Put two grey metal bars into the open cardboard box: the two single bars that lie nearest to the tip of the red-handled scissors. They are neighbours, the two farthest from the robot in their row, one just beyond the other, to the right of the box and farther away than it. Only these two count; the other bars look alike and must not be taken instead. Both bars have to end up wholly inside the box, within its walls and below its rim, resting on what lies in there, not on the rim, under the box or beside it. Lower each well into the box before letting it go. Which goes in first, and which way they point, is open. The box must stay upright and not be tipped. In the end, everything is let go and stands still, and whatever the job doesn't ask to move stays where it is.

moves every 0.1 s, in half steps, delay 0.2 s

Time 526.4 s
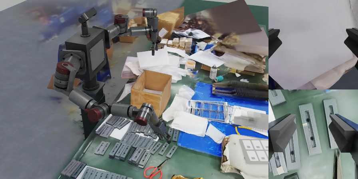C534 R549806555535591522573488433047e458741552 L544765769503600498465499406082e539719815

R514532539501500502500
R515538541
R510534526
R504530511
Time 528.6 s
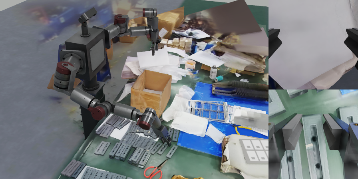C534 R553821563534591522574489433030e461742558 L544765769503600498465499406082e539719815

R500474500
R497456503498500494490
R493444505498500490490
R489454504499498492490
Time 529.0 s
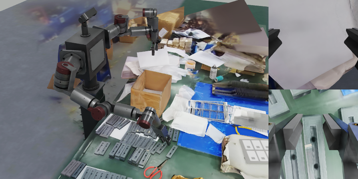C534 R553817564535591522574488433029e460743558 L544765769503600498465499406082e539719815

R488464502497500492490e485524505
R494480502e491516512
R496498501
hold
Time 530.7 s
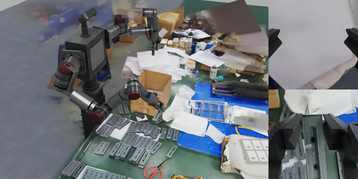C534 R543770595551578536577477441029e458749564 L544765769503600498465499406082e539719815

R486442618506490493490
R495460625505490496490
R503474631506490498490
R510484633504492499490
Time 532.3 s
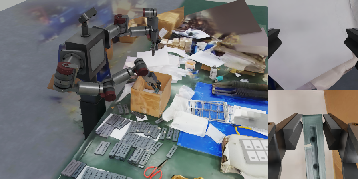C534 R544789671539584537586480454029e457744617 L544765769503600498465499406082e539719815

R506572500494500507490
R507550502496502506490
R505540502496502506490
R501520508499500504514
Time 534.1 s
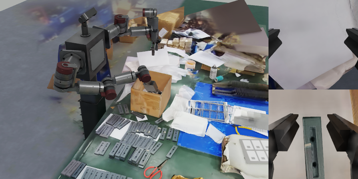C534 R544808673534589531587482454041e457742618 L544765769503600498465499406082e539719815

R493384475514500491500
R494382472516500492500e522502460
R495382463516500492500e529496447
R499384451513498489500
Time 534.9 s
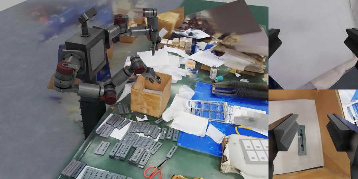C534 R540763657544577547585481451041e461744606 L544765769503600498465499406082e539719815

R496500367497510497511
R496504367497510497506
R501514370497512499507
R506520370498514501500
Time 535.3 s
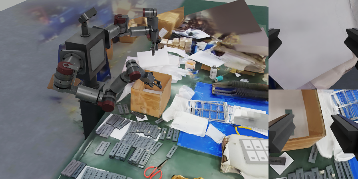C534 R539759632549575545582478447053e463746591 L544765769503600498465499406082e539719815

R513530372497520503500
R519538376496524506500
R524544378496524506500
R527548382496526506500e481512443
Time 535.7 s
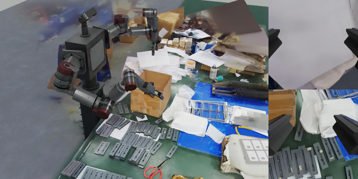C534 R541763606553576538576478438057e461749578 L544765769503600498465499406082e539719815

R527550382496526506500e481510447
R526550380496526506500
R526552384496526508500
R526556386496524508500
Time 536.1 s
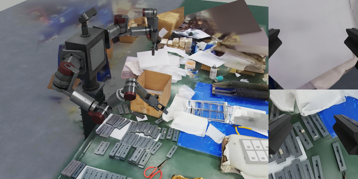C534 R547773581556579526564479426057e458751568 L544765769503600498465499406082e539719815

R529568400497520510500
R530584412498516511500
R528594432500510513500
R528602447502506516500
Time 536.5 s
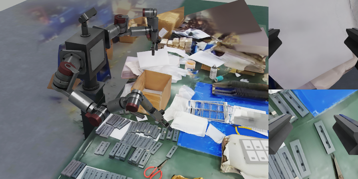C534 R553787559553583515552482417057e456750562 L544765769503600498465499406082e539719815

R522574466500504513500
R518546479500502506500
R509522488
R502502495
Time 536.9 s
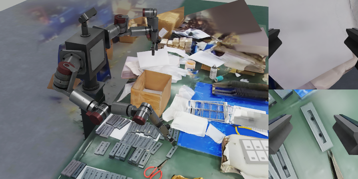C534 R558806550545588514550487415058e459744559 L544765769503600498465499406082e539719815

hold
hold
hold
hold
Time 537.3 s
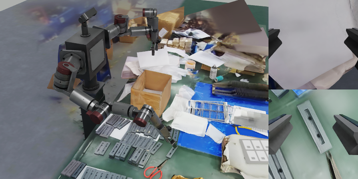C534 R558808549545588514550488414058e460742558 L544765769503600498465499406082e539719815

R502522495
R505546490
R505550490
R504546492
R501536496
R501526497
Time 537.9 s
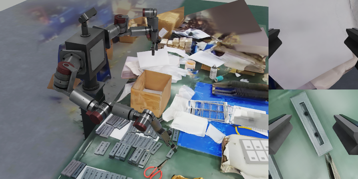C534 R559816547545588513551487415058e459742557 L544765769503600498465499406082e539719815

R501512497500500500460
R499502498500500500460
R502498499500500500460
R500500500500500500473
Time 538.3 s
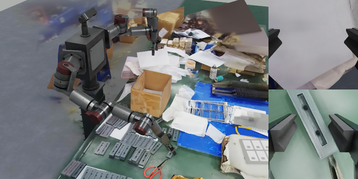C534 R559821546545588513551487415037e459741557 L544765769503600498465499406082e539719815

R500500500500500500473
R500502500500500500473
R500486500
R498474501
R495458504497500497490
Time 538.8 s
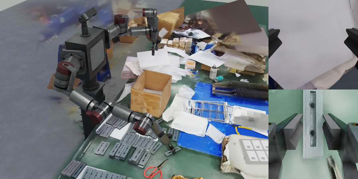C534 R560820546545588513550487415028e459742557 L544765769503600498465499406082e539719815

R492446507495500493490
R488458509495498493490
R488466507496498495490
R493482505
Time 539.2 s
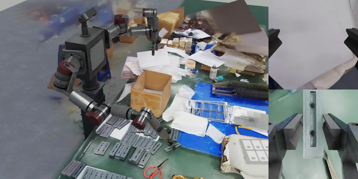C534 R559810546548587511550483415028e458746558 L544765769503600498465499406082e539719815

hold
hold
hold
R497472514501494496490
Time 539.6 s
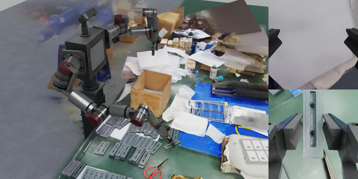C534 R558806547550586510550481415028e456749559 L544765769503600498465499406082e539719815

R493442528500488494490
R489418545499484492490
R486400561501480491490
R481406575503478490490
R478414585503478490490
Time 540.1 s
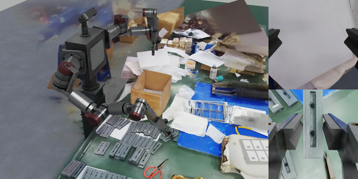C534 R555793555552584515557479420028e456749560 L544765769503600498465499406082e539719815

R472430598504478492490
R471442607504478494490
R468448612504478494490
R467450612504480494490
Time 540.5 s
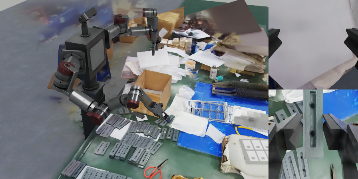C534 R550777573554580526568478430028e458749564 L544765769503600498465499406082e539719815

R465454613505480496490
R465454615507478495490
R468458616505480496490
R469464618503484497490
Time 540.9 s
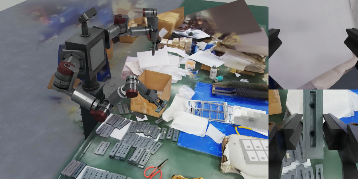C534 R543766597552577537577478440028e460749572 L544765769503600498465499406082e539719815

R471472624504486499490e507498549
R473482625504486499490e506498551
R477490623502488499490
R478496627503492501490
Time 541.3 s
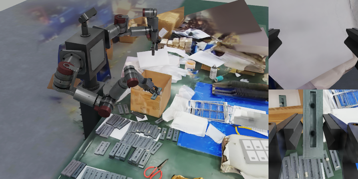C534 R536760622548575545583479448028e462748583 L544765769503600498465499406082e539719815

R479498629501492502490
R478500627501492504490
R481524622499492504490
R484548614498494505490
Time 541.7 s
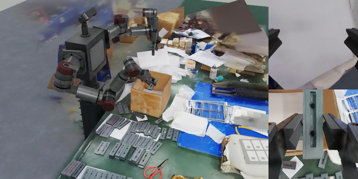C534 R532759648544575549586481452028e462748597 L544765769503600498465499406082e539719815

R489580585494496507490e481520528
R494606560490496508490e483526511
R500618536488498509490
R500622530489500510490
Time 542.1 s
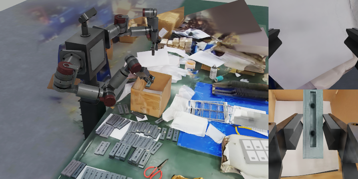C534 R530772669540579548588482456028e458750607 L544765769503600498465499406082e539719815

R501616525489500510490
R501608521488498509490
R503586514492500507490e500502500
R503570509494500507490e504498499
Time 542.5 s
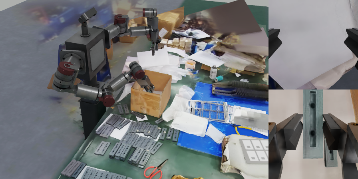C534 R530796675534585541589485457028e455754609 L544765769503600498465499406082e539719815

R506554504495500504490
R506540504497500503490
R503520503498500501514
R501504502500500500514
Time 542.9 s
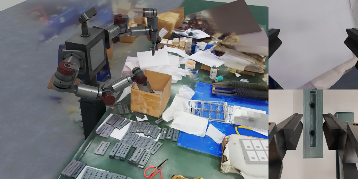C534 R531811676530588537590487458028e454754610 L544765769503600498465499406082e539719815

R498502501500500500512
hold
hold
hold
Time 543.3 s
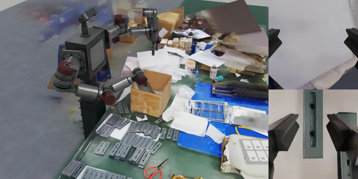C534 R531813677530588536590487458040e454753610 L544765769503600498465499406082e539719815

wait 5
R499474498501500497500
R496448495505500496500
R494416489508498493500
R494396483510498492500
R498386477511500490500
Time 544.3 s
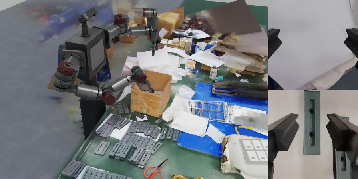C534 R531805676532587538590486458040e455754609 L544765769503600498465499406082e539719815

R496386472511502490500
R498386467511502490500e526480465
R501388461512500491500e531472461
R508402440510500492500
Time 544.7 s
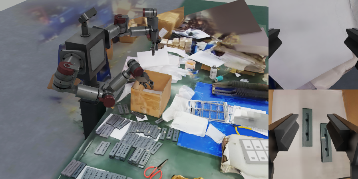C534 R529781672537581546589484456040e457752605 L544765769503600498465499406082e539719815

R511416426508500493500
R511450430
R511478443
R507492468
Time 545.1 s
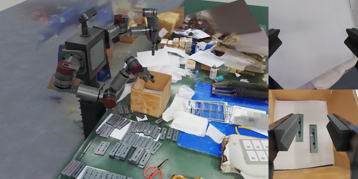C534 R530762660541576551588483456040e462748596 L544765769503600498465499406082e539719815

R503496490
hold
hold
hold
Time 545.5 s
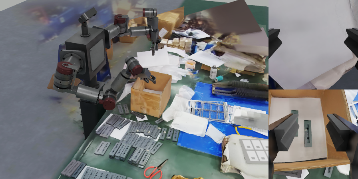C534 R531761654541575551588482455040e463746593 L544765769503600498465499406082e539719815

hold
hold
hold
hold
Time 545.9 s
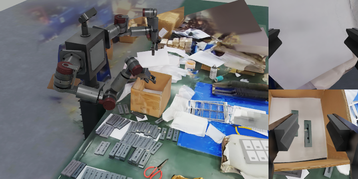C534 R531761654541575551588482455040e463746593 L544765769503600498465499406082e539719815

hold
hold
hold
hold
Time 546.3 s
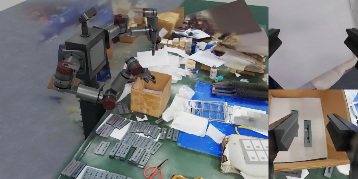C534 R531761654541575551588482455040e463746593 L544765769503600498465499406082e539719815

hold
hold
hold
hold
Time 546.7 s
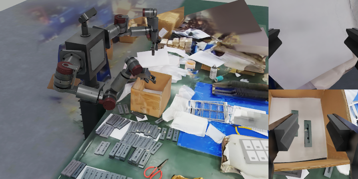C534 R531760654541575551588482455040e463746593 L544765769503600498465499406082e539719815

done
